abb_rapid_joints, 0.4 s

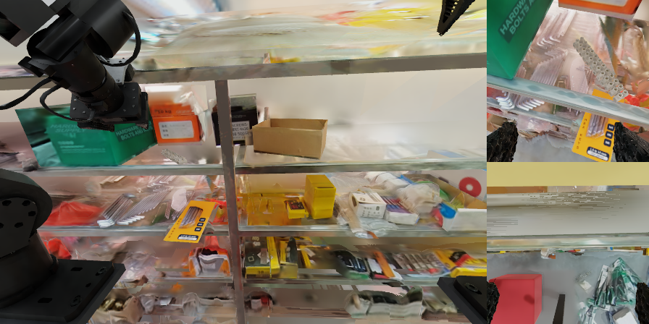R joints -14 76 100 -84 -7 -12, 276 -352 273, 50 1 -87, 1 -100 -1, 94. L joints -29 42 35 -41 -35 -32, 238 287 125, 76 23 -61, 28 -96 -1, 67. Camera -147 10 190, 93 9 -36, 8 -100 -4
T_ROB_R: MoveAbsJ [-13.6,76.5,99.9,-84.2,-7.1,-12.3], vmax, fine, tool0;
T_ROB_R: g_MoveTo 94.0;
T_ROB_L: MoveAbsJ [-29.2,42.0,35.4,-41.2,-34.8,-32.0], vmax, fine, tool0;
T_ROB_L: g_MoveTo 66.5;

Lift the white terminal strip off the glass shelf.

T_ROB_L: MoveAbsJ [-43.8,75.4,26.9,-4.2,-60.6,-53.9], vmax, fine, tool0;
T_ROB_L: g_MoveTo 65.8;
